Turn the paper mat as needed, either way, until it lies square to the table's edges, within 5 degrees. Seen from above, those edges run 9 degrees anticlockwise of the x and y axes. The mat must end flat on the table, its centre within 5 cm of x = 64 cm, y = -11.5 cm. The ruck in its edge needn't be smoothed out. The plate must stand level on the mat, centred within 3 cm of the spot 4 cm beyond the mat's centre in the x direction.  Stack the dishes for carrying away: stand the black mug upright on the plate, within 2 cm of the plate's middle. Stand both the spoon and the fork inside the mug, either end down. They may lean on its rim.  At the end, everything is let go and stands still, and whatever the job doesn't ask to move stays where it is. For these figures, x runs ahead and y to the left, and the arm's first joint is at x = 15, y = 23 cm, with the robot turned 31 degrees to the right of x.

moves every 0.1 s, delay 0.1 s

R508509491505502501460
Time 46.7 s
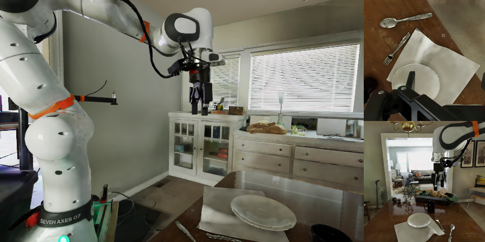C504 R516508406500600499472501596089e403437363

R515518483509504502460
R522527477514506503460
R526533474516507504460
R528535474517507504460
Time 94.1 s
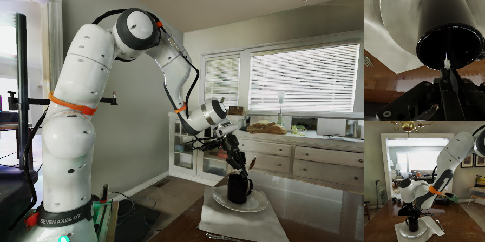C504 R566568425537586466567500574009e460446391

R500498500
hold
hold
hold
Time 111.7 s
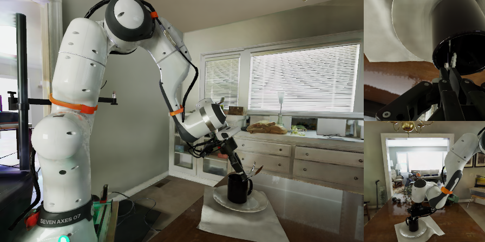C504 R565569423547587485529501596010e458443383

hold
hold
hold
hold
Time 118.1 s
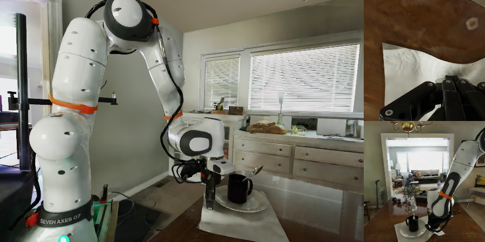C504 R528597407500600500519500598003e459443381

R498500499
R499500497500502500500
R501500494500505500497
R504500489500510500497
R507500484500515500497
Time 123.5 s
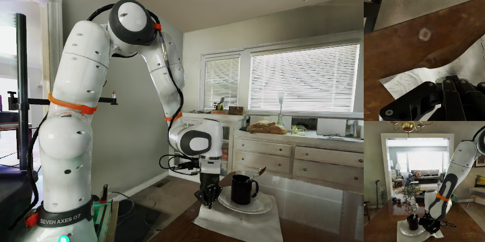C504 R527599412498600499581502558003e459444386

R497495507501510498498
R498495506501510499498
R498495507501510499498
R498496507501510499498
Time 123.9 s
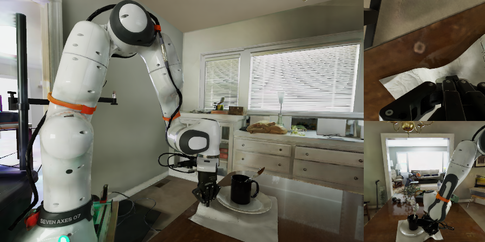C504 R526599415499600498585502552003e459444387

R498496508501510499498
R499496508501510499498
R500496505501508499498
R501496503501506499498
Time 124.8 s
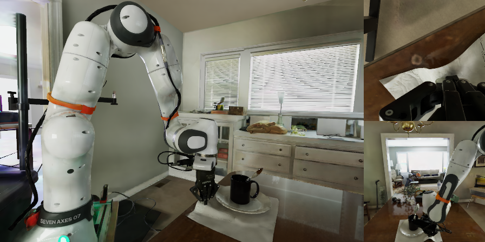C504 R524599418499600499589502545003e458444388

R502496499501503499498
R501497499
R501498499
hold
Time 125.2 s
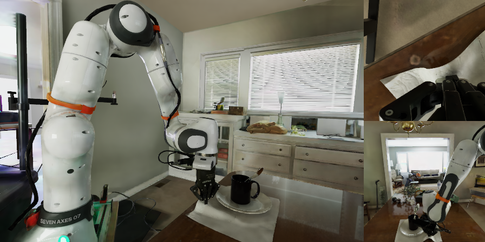C504 R525598418499600499590501543003e458444388

hold
hold
hold
hold
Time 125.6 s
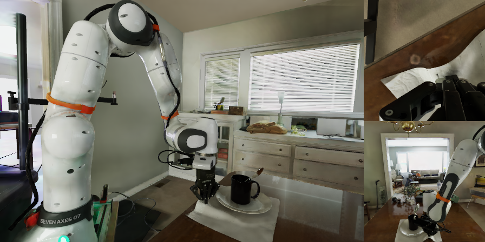C504 R525598418500600500591500542003e457444388

hold
R500500499500499500523
R500500499500499500523
R500500499500499500521
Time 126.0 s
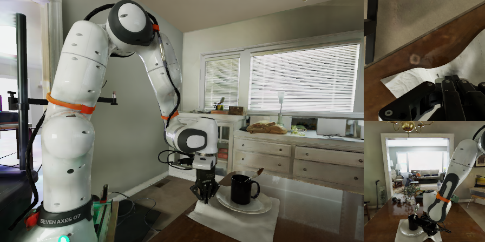C504 R525597418500600500591500542010e457444388

R498500500500499500510
R498488501
R498475501
R503466516
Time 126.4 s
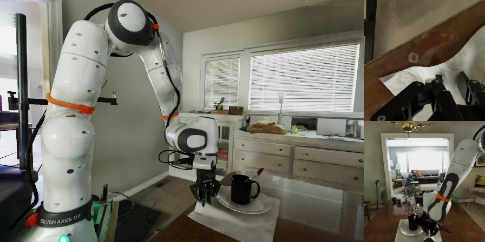C504 R526596418501600500591499542025e457443387

R506461530
R513468540499500502540
R518478545498500502540
R521489542497500502540
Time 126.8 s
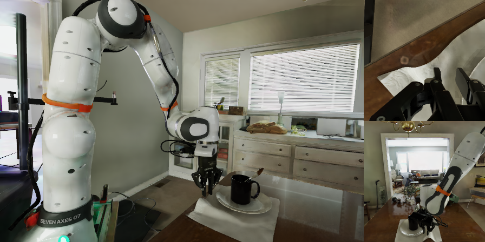C504 R528586425501600502591498542033e452441385

R525498541497500502540
R529505540497500502532
R529509539497500502523
R532513540497500502513
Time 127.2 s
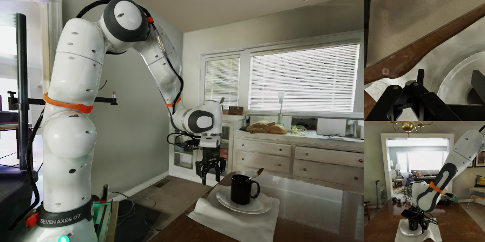C504 R534581436502600503591497542072e454443388

R532515540497501503500
R530515538497501503500
R523515531497501503500
R520517526497501503500
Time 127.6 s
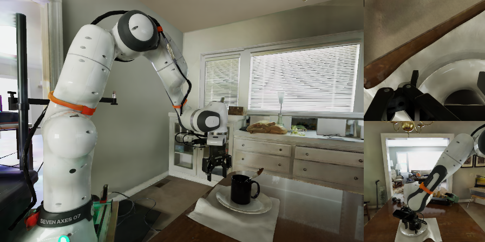C504 R543582446502600502591497542081e460447394

R517518522498501503500
R516518519498501503500
R513518518498500503500
R511517516498501503500
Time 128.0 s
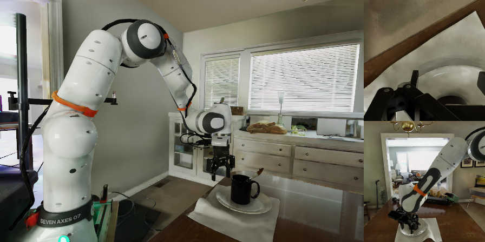C504 R548584450502600501591498542081e464451398

R509516515499501503500
R507515514
R506514513499501503500
R506514513499500503500
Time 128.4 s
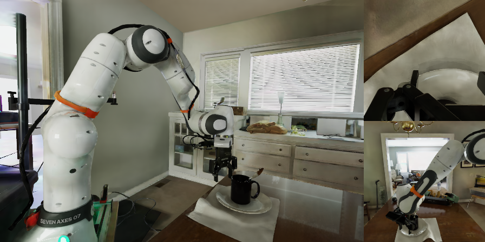C504 R551586452502600501591498542081e466454400

R504513512499500503500
R502513511499500503500
R500512509499501503500
R499511508499501503500
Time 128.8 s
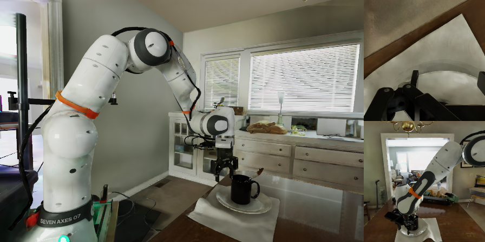C504 R553587454502600501591498542081e468455401

R498510507499501503500
R498510507499501503500
R499509506
R500507505
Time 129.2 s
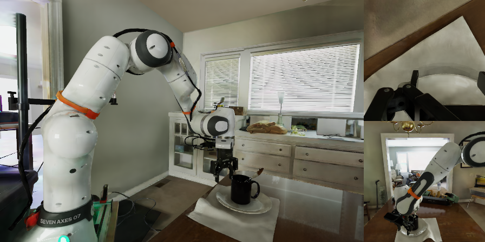C504 R552588454501600500591499542081e468456402

R500504503
R500500501
hold
R499497499
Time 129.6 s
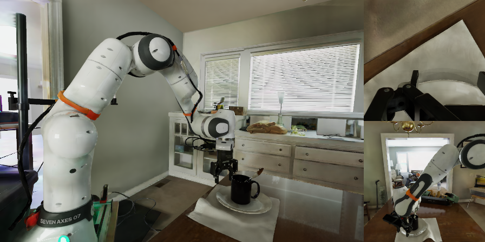C504 R552590456500600500591500541081e470458403

R499498499
R499498498
R499498498
R499498498
R499498498
R499498498
R499498498
R499498498
R498499498
R498499498
R498500498
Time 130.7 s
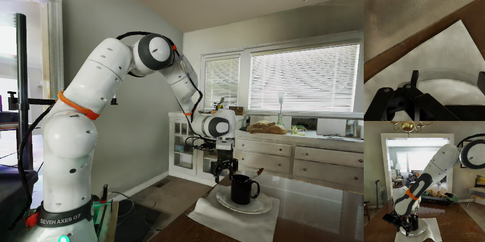C504 R553589456500600500591500541081e470458403

R498500498
hold
hold
hold
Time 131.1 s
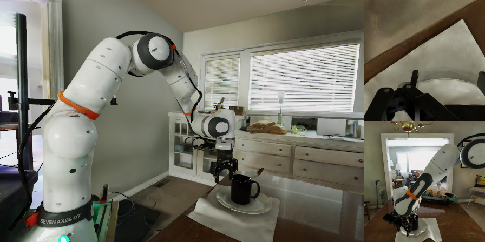C504 R552589455500600500591501541081e469457403

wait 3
R501506501
R501511501
R502518501
R504525502
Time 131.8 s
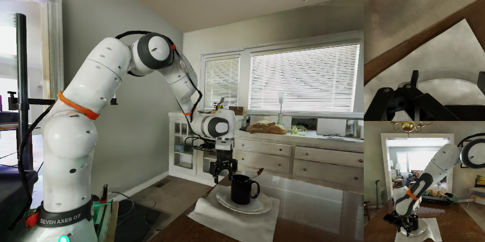C504 R551590455499600499591501541081e470457403

R507527502
R508528501
R510521499
R511515497
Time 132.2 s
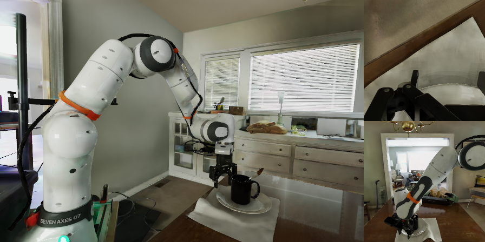C504 R551595454499600499591501541081e471459404

R513509495
R514507492
R516507486
R518507481501499499500
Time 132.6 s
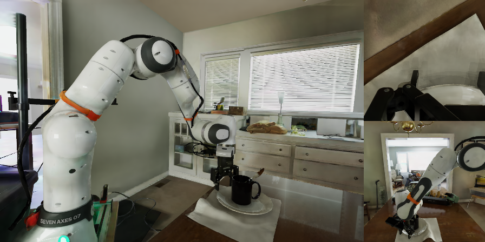C504 R552596452499600499592501540081e472460404

R519507477
R519507474501500499500
R519507473
R518507473500500499500
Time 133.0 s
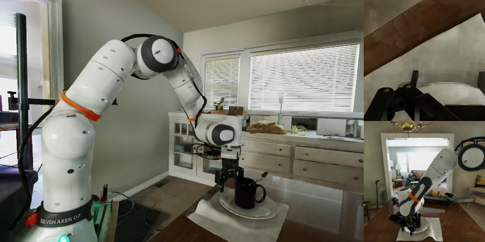C504 R556596446499600499592501539081e474460402

R518506473
R517506475500500499500
R514506482
R512506484
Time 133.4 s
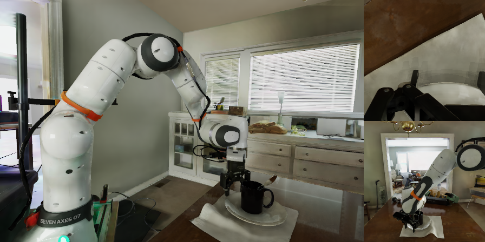C504 R561597437499600499593501537081e475460399

R511506487
R511506488
R511506488
R510506491
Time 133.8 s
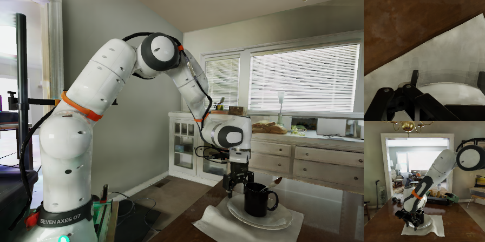C504 R563597433499600499593501536081e476460398

R510506491
R510506491
R510506491
R510506491
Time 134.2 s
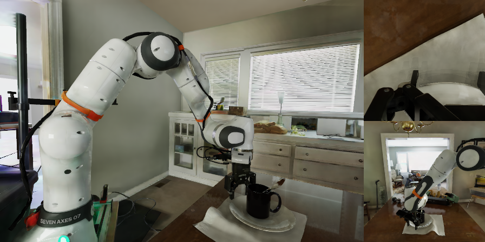C504 R564597431499600499593501536081e476460397

R509506493
R508506496
R507506498
R507506499
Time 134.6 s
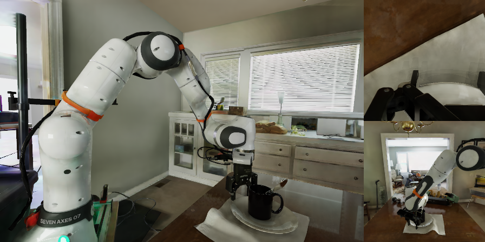C504 R565597429499600499593501536081e477460396

R507506499
R506505499
R506504500
R505502501
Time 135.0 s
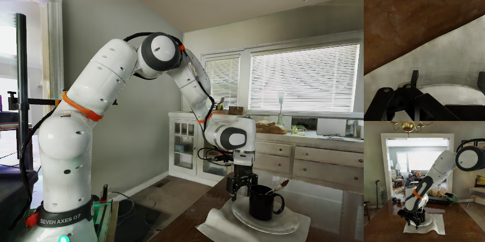C504 R565598429500600499593501538081e477461396

R504501501
R502500501
hold
hold
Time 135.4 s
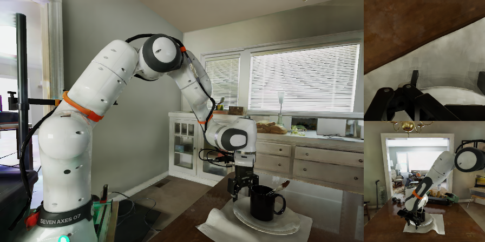C504 R566598429500600499592500538081e478461397

hold
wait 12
R498486504500501500479
R496473507500501500479
R486460500500496501483
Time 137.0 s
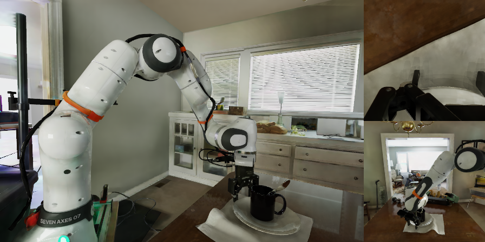C504 R567598429500600500592500538078e478461397

R474451491500491501493
R464456479499487501500
R455465468499485501500
R454475464498486501500
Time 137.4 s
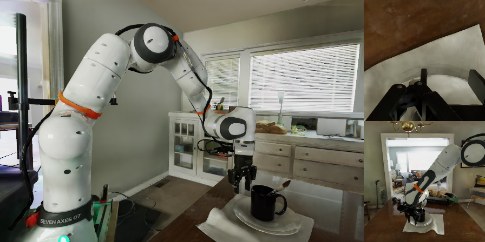C504 R564586429501600501589499545060e472454393

R453483460498486501500
R454486460498486500500
R458488463499486500500
R459490462499486499500
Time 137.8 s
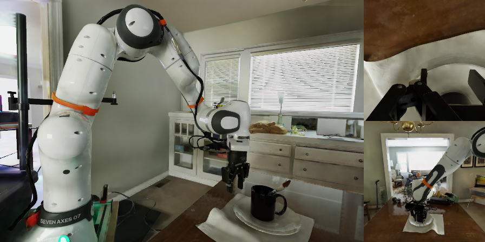C504 R553581419499600500583501556060e463447386

R460491463500486499500
R463492465500487498500
R470493473500490498500
R474497478499491498500
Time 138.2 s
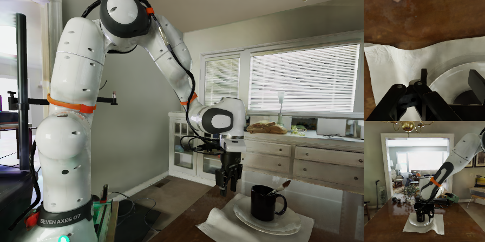C504 R544579409498600500575501566060e457442381

R478500482499492498500
R481503483499493498500
R484503484499494498500
R486502485499495498500
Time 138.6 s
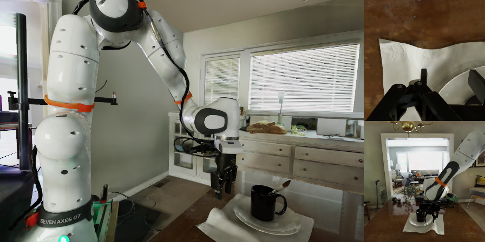C504 R539580405498600500571501571060e453440378

R488501487499495498500
R489500488499495498500
R489500488499496498500
R489500488500496498500
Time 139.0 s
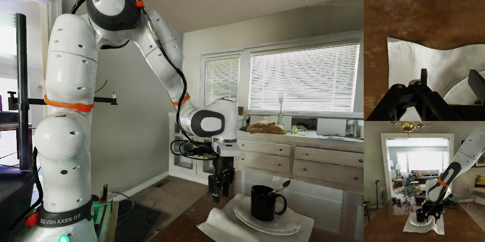C504 R537581402498600500568501573060e452440377

R491499490500497498500
R493498492500497499500
R495497494
R496497496
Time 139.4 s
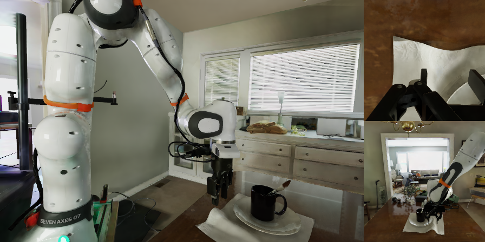C504 R535582400499600500567501574060e451439377

R496497496
R496497496
R496497497
R497498497
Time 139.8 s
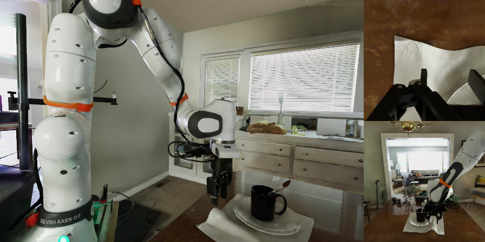C504 R535582400499600500566501575060e450439376

R499499498
hold
hold
hold
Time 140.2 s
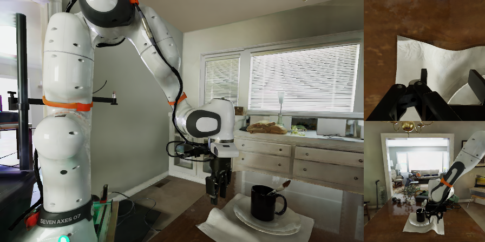C504 R534581399499600500566500575060e449438376

hold
R502516501499501500500
R503530503499503500500
R502541503
R502547503
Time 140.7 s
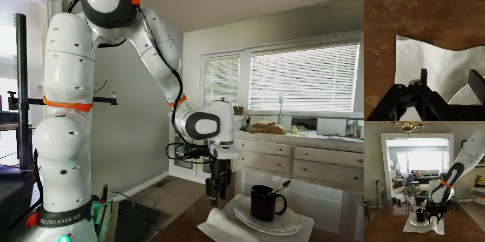C504 R534584399500600500566500575060e451439376

R502538504500503501500
R503531506500503501500
R504525507
R504517508
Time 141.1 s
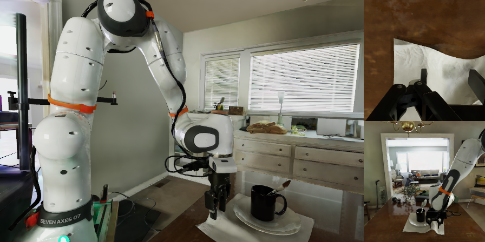C504 R534594398501600499566501575060e458442380

R505512508501503501500
R505509508501503501460
R505507507502502501460
R505506507502502501460
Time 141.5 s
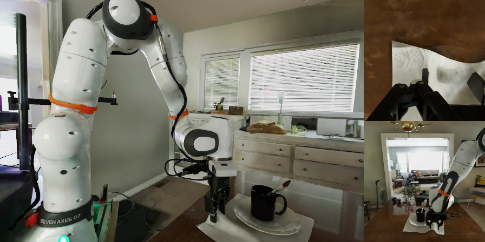C504 R534596398501600499566501575052e460443381

R504506507501502501460
R504506505501501501464
R503505503500501501475
R502503502500500501485
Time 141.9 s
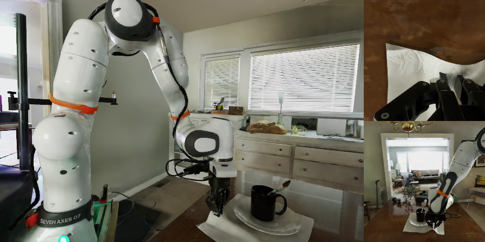C504 R534597400500600500567500574010e461444382

hold
hold
hold
R500499494500497500500
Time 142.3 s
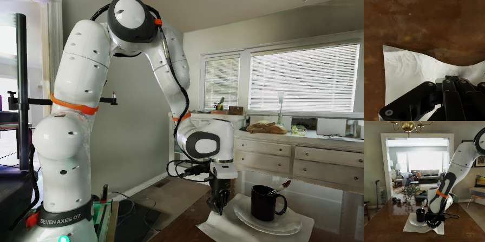C504 R535598400500600500568500574003e462445382

R501499489500494500497
R500499486500492500497
R500499489500494500497
R499499490500495500497
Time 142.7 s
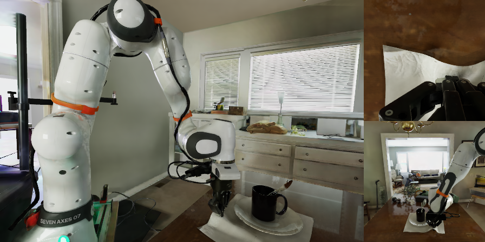C504 R535598398500600500564501577003e462445381

R498499492500495500497
R498499491500494500497
R498499490500494500497
R498499490500494500497
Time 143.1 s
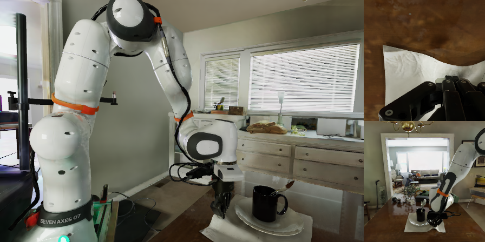C504 R536598395500600500560501580003e463445380

R497499493500496500497
R496499496
R496499498
R496499499
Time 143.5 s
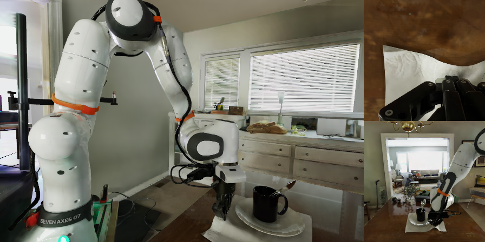C504 R537598393500600500557501582003e463445380

R496499499
R496499499
R496499499
R496499500
R496499500
R496499500
R496498500
R496498500
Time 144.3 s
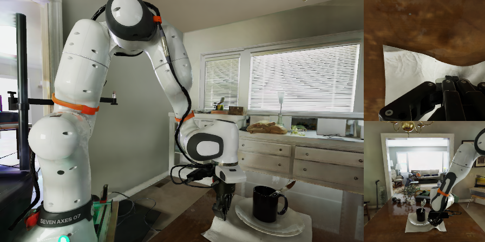C504 R536598393500600500556500583003e463445379

R497498500
R499498500
hold
hold
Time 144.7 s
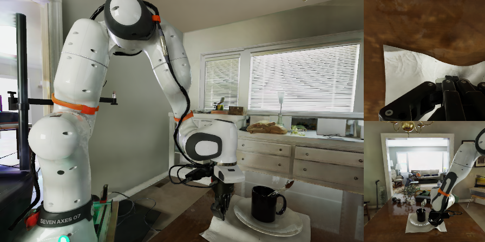C504 R535598393499600500556501583003e462444379

hold
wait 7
R501499500500500500532
R501499500500500500532
R501499500500500500530
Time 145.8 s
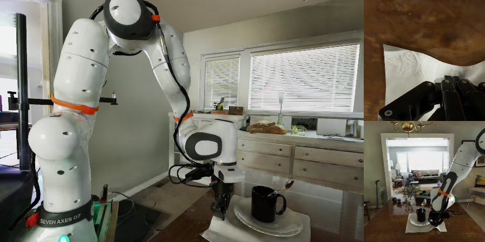C504 R535597393500600500556500583010e462444379

R500500500500500500520
R499489500500500500520
R499476499500500501510
R497457499500500501509
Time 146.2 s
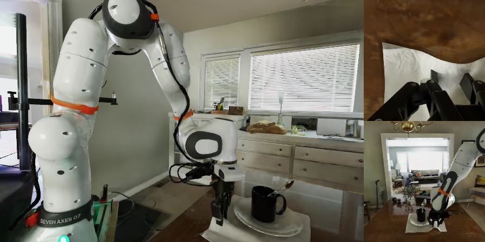C504 R536596393500600500556500583040e460443378

R495441499
R493431498
R489427499
R487427499
